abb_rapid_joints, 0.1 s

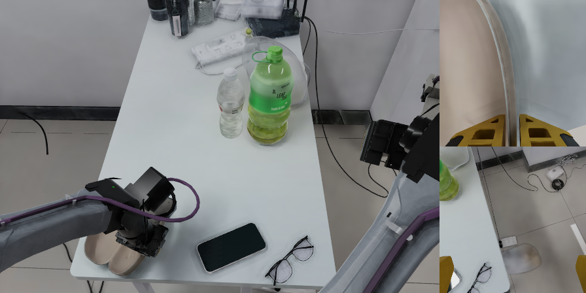R joints -42 74 104 -79 -16 -17, 242 -384 365, 65 -21 -73, -31 -95 -1, 93. L joints -37 86 50 -46 -2 -13, 218 74 45, 14 -6 -99, -39 -92 0, 6. Camera -109 -119 806, 63 5 -78, 5 -100 -3
T_ROB_R: MoveAbsJ [-41.5,74.2,104.3,-79.2,-16.4,-17.4], vmax, fine, tool0;
T_ROB_R: g_MoveTo 92.9;
T_ROB_L: MoveAbsJ [-36.6,85.6,49.7,-45.6,-1.8,-13.5], vmax, fine, tool0;
T_ROB_L: g_MoveTo 5.9;

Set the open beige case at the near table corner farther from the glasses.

T_ROB_R: g_MoveTo 92.8;
T_ROB_L: MoveAbsJ [-36.6,89.1,48.2,-42.3,-2.4,-13.9], vmax, fine, tool0;
T_ROB_L: g_MoveTo 0.0;
